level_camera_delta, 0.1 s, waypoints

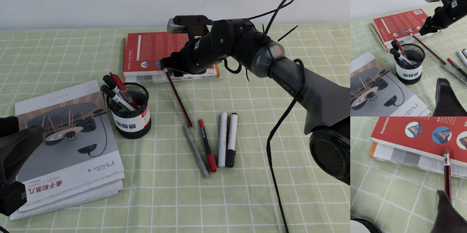R -9 477 521, -44 77 46, 88 26 39, 29. L -174 252 181, 37 42 83, 91 0 -40, 26. Camera 558, -2 78 62, 100 3 0

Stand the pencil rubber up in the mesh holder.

R497514497496499499501 L500500500500500501501
